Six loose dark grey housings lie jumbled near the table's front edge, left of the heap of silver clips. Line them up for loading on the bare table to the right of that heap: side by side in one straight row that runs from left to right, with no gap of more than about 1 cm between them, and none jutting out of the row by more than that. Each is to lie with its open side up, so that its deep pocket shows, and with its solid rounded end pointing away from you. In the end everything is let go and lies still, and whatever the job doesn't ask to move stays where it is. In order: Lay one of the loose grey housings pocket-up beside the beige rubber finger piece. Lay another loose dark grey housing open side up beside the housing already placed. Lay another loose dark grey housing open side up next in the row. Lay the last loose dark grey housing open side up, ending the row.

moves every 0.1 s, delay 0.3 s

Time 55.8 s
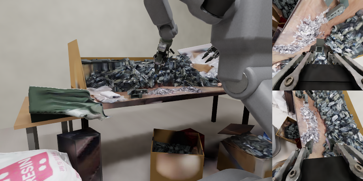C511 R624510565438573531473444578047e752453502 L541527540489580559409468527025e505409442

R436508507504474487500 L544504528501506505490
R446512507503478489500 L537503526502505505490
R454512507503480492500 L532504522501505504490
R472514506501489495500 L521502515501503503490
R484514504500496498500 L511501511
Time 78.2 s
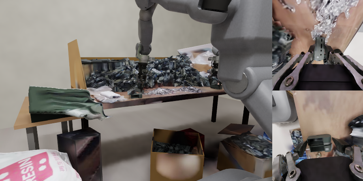C511 R667564593500600500455499589088e692416543 L508562539490599492546498411029e514428476

R457455489496488510500e514486488 L537462511515523490490
R448460485496487512500e512492492 L547471511517525490490
R444463484496487513500 L551477512517524491490
R443468483496487512500 L554483511518524493490
R442470484497487512500 L554485513519524495490
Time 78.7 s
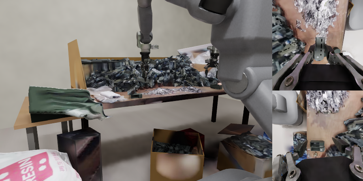C511 R653544589488599493441499581088e696407537 L518543544502599512521511403029e510417463

R441472484497488513500e498504503 L556488511520523496490
R442476482497488512500e498508506 L556489512521522497490
R441478481498488513500 L556492511521521498490
R440479480498488514500 L557494511521521499490
R440483480498488514500 L556497510522520500490
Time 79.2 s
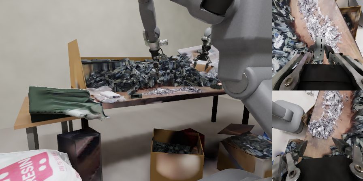C511 R624528580469593481426489566088e695407537 L543535553521589541482545413029e505415453

R440486480499488513500 L556498511523519501490e495522511
R448494482500490512500e489519513 L549500508520515502490e497522515
R455499483500492510500e493523513 L543500506517512501490
R471505487499496506500 L530500504512508501490
R483508491499498503500 L519502501507505501490
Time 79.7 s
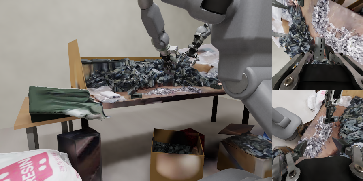C511 R594519571453583471418471550088e689411541 L569531561538567564454573450029e503422455

R494506496 L510500501503502500490
R499503498 L505500499
L502499500
L502499500
L502499500
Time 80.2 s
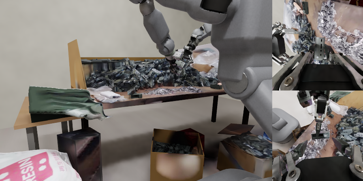C511 R583522566448579468418465546088e687417545 L580531563544558569448579467029e503427460

L502499500
L502499500
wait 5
R496504499499501500500
R493508497499502500500
R490512495498503500500
R490514493497503499500
R490515492e497513506
R491514494e498514506
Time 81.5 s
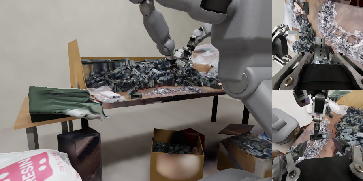C511 R581523566447579468419465547088e686418545 L580531563544557569449579467029e503427460

R493510495
R495509497
R496507498
R498505498
R500503500500501500460
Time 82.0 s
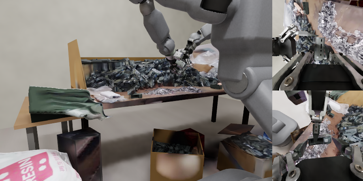C511 R576529563447578467420466550088e683423547 L580531563544557569449579467029e503427460

R500501501500500500460
R501501500500500500460
R501501500500500500460
R501501500500500500460
hold
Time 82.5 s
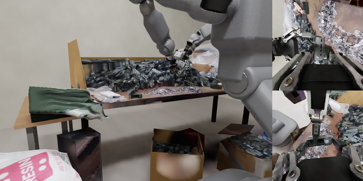C511 R575530562447578468420466550080e682423548 L580531563544557569449579467029e503427460

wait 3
L500500500500500500516
L500500500500500500516
L500500500500500500514
L499500500500500500505
hold
hold
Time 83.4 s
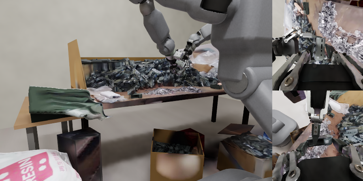C511 R576531562447578468420466549080e682423548 L581531563544557569449579467041e503427460

L498501500
R503504504 L494497495
R507507508 L490492489
R521512516500503496490 L476490479493493495500
R533514521500505493490 L464491471487486490500
R542513522501508489490 L455493470484481487500
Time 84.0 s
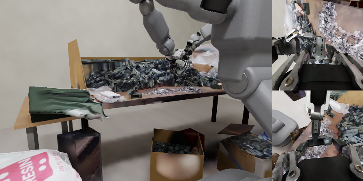C511 R577532563447578467420466549080e683424548 L579529561545557569449580468043e501426455

R546510522502510487490 L454497469482479486500
R546506517502510487490e520492494 L451499472482478486500
R547506515502511487490e521493494 L450501473483477486500
R547506514502511487490 L448503474483476486500
R548506514502511487490 L446504475484475486500
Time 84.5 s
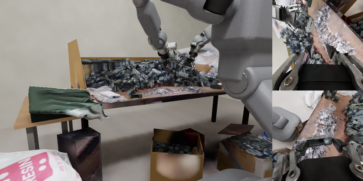C511 R595539572458587474422479559080e688423547 L560527547538566565481574436043e496425434

R549507514503511487490 L444505476485474488500e498517459
R549507513504511488490 L445507476484474488500
R548508512504511488490 L447508477485473488500
R548509513504511488490 L444509477486472489500
R548510513505512489490e515498494 L446512475486472489500
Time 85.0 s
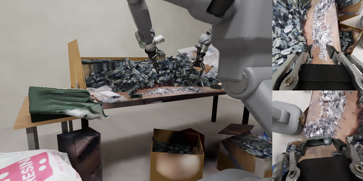C511 R620543579475596485433494574080e696419543 L535529533530576558531550419043e494430412

R548511512506512489490e516501495 L446512477487472489500
R546515510505511490490 L447516478488471490500
R543518510505510491490 L447520478488470491500
R535523509503506495490 L458525483489474492500
R526527505 L468529488491478494500
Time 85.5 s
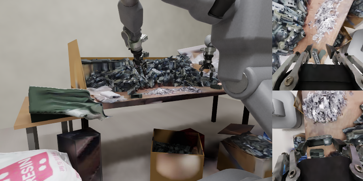C511 R645550586494600497449500586080e702417541 L509534521520585550576519437043e494436401

R516522504 L482525494495488497500
R508515503 L493520498498496499500
R501506503 L498510500e499493510
R500502502 L499504499e500493506
R499499503 L497501499
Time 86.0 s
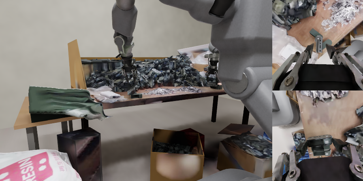C511 R658560588500600500456500590080e704421541 L494546515513589544594503467043e493438402

R499499503 L498501498
R499499503
R499499502
R498499502 L499501498
R498499502 L499501498
R499499502
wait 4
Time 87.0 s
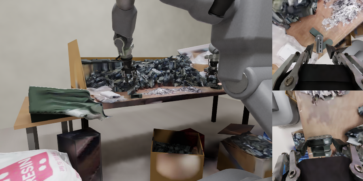C511 R658561589500600500456500590080e704422542 L494547515512589543594503467043e493437405

R501501501 L501505503501500499508
R502503502500501501490 L501510505501501497508
R504506502500503501490 L501515507502501495511
R506508502499503502490 L500516510503501494507
R504509501 L501518508501501497505
R504509501 L502516508
R501508499 L504512508
R500506499 L503510506
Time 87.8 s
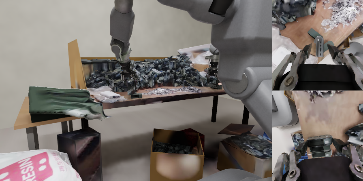C511 R660563590498600500457499590080e705424542 L494553518519587546594497466055e492437410

R500504499 L501506505
R500502500 L501503504
R499501500500501500514 L501501504501500500460
R499501500500501500509 L501500503500500500460
R500500499500501500508 L501500502500500500460
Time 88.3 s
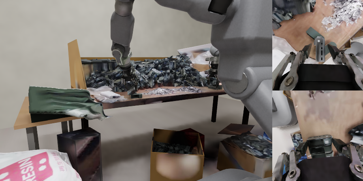C511 R660566590498600500458500591080e705425543 L495559520519587545594497465056e491438416

R500500499 L501499502500500500466
L501499502501500500466
L501499502501500500466
L501500502
R500494499 L502491502
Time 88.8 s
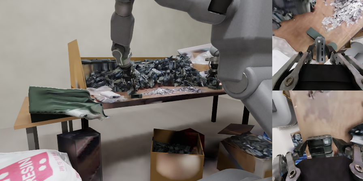C511 R660566590498600500459499591088e705425543 L495559520519587545594497466035e491437416

R500487499 L502483502
R494471498500496502500 L511466507504507502490
R488460496499492503500 L520455510508514504490
R477455495499487505500 L536456519513521506490
R469456493500484507500 L546465524517526509490
R461460490500483507500e505488492 L556475524518528510490
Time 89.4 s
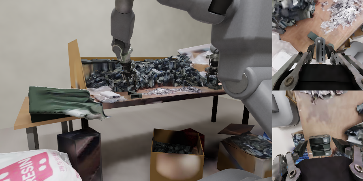C511 R658559589497600499455500590088e706422541 L497550522520586547592501460035e492436413

R458464489500483507500 L557480525518526511490
R455467487500483508500 L559485526519526512490
R455469487500483508500 L560488526519525512490
R454471486501482507500 L560493524519524513490
R454473487502482507500 L561493525520523513490
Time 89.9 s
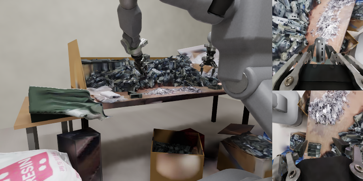C511 R639538584484599495431493572088e707415537 L521534536529572562558538428035e493434413

R453475486502483508500 L562496523520522514490
R452476486502483508500 L561497524520521515490
R451478485503483508500 L561498523520520515490
R450480486503484508500e485503507 L560499524521519516490e505511547
R451484485503484508500e484506509 L560500523522517516490e507514550
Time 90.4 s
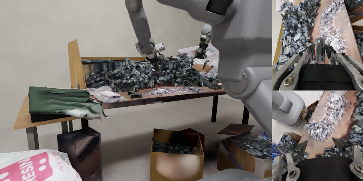C511 R618526577474596491415482549088e703412537 L546531549537558572517572433035e493432427

R450487485503484508500 L560500523522516516490
R456494486503486507500 L552502519519514514490
R462500488503488506500 L543501518516511512490
R477508492501494503500 L527502513511506509490
R488511496 L520500508507504505490
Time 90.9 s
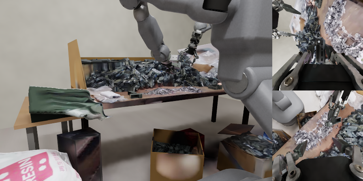C511 R593517570463592487408467522088e695412540 L574530561546541579474591468035e497436451

R497508500 L509500503503502502490
R499503500 L505499501
L502499500
L502499500
L502499500
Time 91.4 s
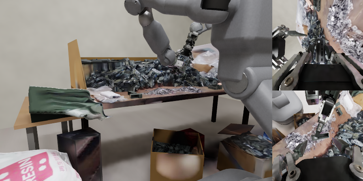C511 R585520567461591485408463514088e689414543 L584530566548535581461591484035e502439463

L502499500
L502499500
L502499500
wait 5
R497504500501498500500
R495509499501497500500
R493513497501496500500
R492515497502496500500
R493515496
R494515496
R496513497
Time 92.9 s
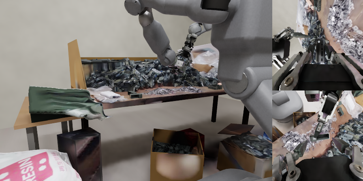C511 R582524567461591486408462510088e686415544 L585530566548534581461591485035e502439464

R497511497
R498507499
R499505499
R500502500500500499460
R500501500500500499460
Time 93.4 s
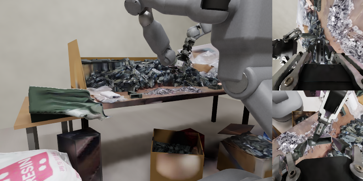C511 R579529566461591486408462508088e683417545 L585530566548534581461591485035e502439464

R500500500500501500460e502503501
R500500500499501500460e503504501
R500500499499500501460
R500500499500500501460
hold
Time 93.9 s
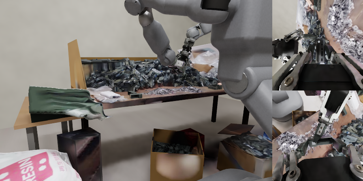C511 R579530566462592486407463508079e682418546 L584530566548534581461591485035e502439464

hold
hold
hold
L501500500501500500516
L501500500501500500516
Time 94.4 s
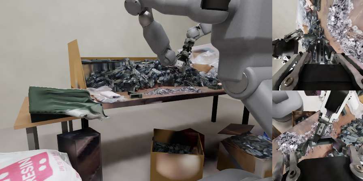C511 R579531566462591486408462508079e683419546 L584530566548534581461591485035e502439464

L500500500500500500514
L497502501499499500505
L497502501
L496502501
L496503501
R505502506 L492501495
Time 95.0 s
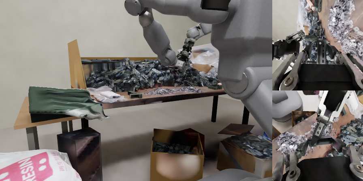C511 R579530566461591486408462509079e683419546 L586529566549533581462591486049e502439463

R510505512 L488498490
R523510520505490499490 L474498480495500505500
R533513521509480498490 L463498473491500508500
R537512518512474498490 L451498474488500511500
R538511515513470498490e524513501 L448502474485500513500
R539511510512468498490e489471488 L443502479485500514500
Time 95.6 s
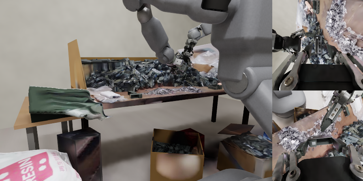C511 R585532570464592486407463495079e685419546 L580528560549539578458589482049e500434457

R537510507511467498490 L443503480485501513500
R550510510513463494490e469454481 L439504482485500514500
R556510512513462493490e493477488 L437505483485500514500e507480483
R554512510511463493490 L439506484485501514505e507484491
R546512506509464495490 L438507485486501513505
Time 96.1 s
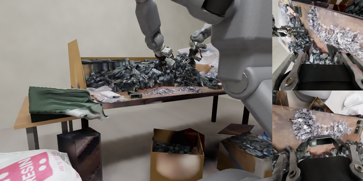C511 R602538577471595490425472440079e685414543 L557530546540568561439570462049e501416441

R541512505507464496490e497491495 L438509485485501513505
R540512504506466495490e487486493 L438511485484501513500
R544513506507466493490 L439512486485501513500
R542515505505466494490 L439514485485501513500
R540517504503466493490 L441519483484501512500
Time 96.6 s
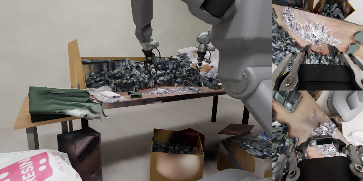C511 R625544582485599495480492402079e685408540 L530534536525590537424542450054e505408441

R540519504503466493490 L442522485483502512500
R536527503502478495490 L453526489486501511500
R533534502500491497490 L464529493489501509500
R522529500499497499490 L480524494493500505500
R512521502 L488518498497499503500e506507518
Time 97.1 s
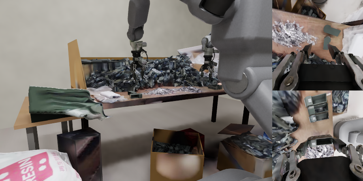C511 R645551586498600500540501408079e682406539 L504543528507599509416511447055e511407455

R503510502 L492508500e505502510
R502505501 L493503499
L493500499
L494500500
L495500500
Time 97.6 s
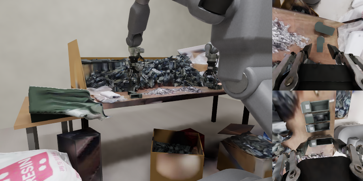C511 R652561586499600499545500411079e683411542 L499552527501600500415501447055e514412465

L495500500
L494500500
L494500499
L494500500
L495501500
L495500500
L495500499
L495500499
L495500500
L495500500
L495500499
L495500499
L494500500
L494500500
L495500499
L495500499
L495501499
L495500499
L495500499
L495500499
R502501501500500499490 L494506499
R504502502 L494511499
R505504503500500498490 L495518499500498501500
R507506503500500497490 L495521500
R506508502 L496521499
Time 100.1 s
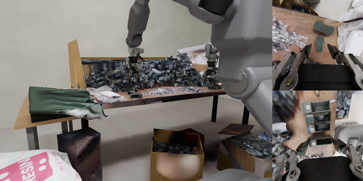C511 R652562587499600499545500411079e683412543 L498553527501600500415501447055e514412466

R505508500 L497519501e504509513
R503506500 L498515502e506506513
R502505500 L495512500
R501503500 L495509499
L496506500
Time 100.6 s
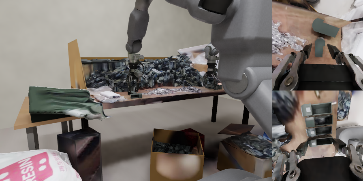C511 R654565588502600499545499411079e681414544 L498562527501600500416501446055e513418470

R500501500500500499514 L497503501501499501460
R500500500500500499510 L496501501501499501460e504499504
R500500500500500500509 L497500499500500500460e504498504
L497500499500500501466
L497500499500500501466
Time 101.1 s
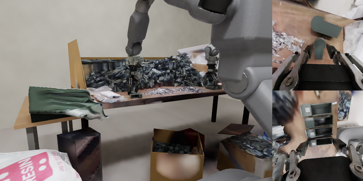C511 R655566588502600499545498411082e681415544 L497566527500600501416501445040e514419472

L497500499500500501466
L497500499
R500494500 L498492500
R500489500 L498484500
R497476498501501502500 L504468504501492497490
R494466495503502504500 L511457506502485494490
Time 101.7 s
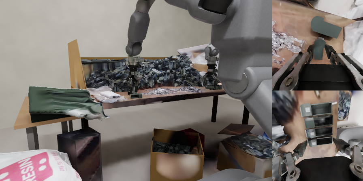C511 R655566588502600500545499411088e681414544 L497565526500600501416501446034e515418472

R485461492506504507500 L519457514502478492490
R478462488508505511500 L528463517502472489490
R473465483508505512500 L534471520500471487490
R472469481508505512500 L534476520499471487490e497496492
R467472479508504513500 L536481522498472486490e489504490
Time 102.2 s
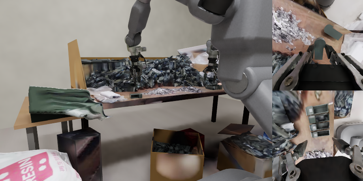C511 R650552587495600506541508409088e688405537 L506548531512599505434511426034e518409468

R465474478507504513500 L541481525498471484490
R464476478507504513500 L542484526495472484490
R464477478507504513500 L541487524494473484490e491511499
R463479477506504513500 L542489525493474484490e488515499
R462480477506504513500 L545488525492474482490
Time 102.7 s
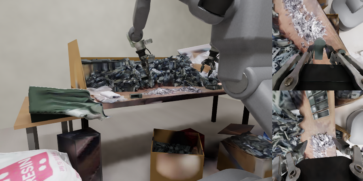C511 R635538579474594523528530409088e702398528 L527537542534593514487519403034e518407466

R461482477506503514500 L545490525490475482490
R461484476506503514500 L543492524489475481490
R461487476505503513500 L545493524487477480490
R461489475505502513500 L545493524486478480490
R460491477505502514500 L545493525486479481490e494526510
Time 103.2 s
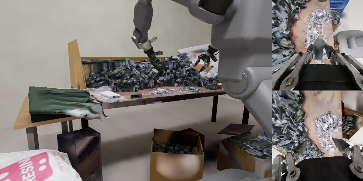C511 R614526571454579540508549413088e710401527 L552531556556580523543496410034e515414469

R459494477504502513500 L544494525485479480490e493528510
R463500482503501511500 L539495522486483481490
R467505487502500509500 L532498518488486485490
R480509494500500504500 L521498513492491490490
R488509500 L513499507495495493490
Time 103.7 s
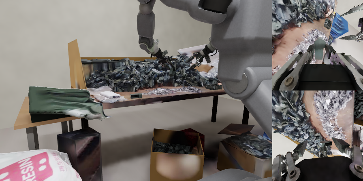C511 R596520564440562551491558419088e706408534 L574527566571565528564458435034e513424474

R494505502 L504499505497497497490
R498502501 L501501502
L499500502
L499499502
L499499501
